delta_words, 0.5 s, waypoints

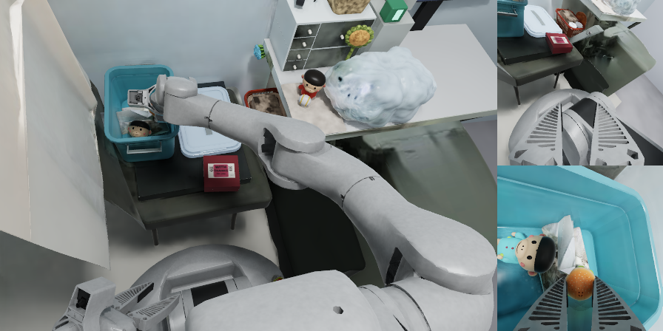R -158 914 653, -24 85 46, -4 -48 87, 45. L -76 791 94, 55 69 47, 83 -40 -39, 61. Camera 982, 12 88 46, 99 -14 0

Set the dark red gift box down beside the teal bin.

R left 1 near 1 tipaway 0 open 16 L right 0 tipaway 0 close 1
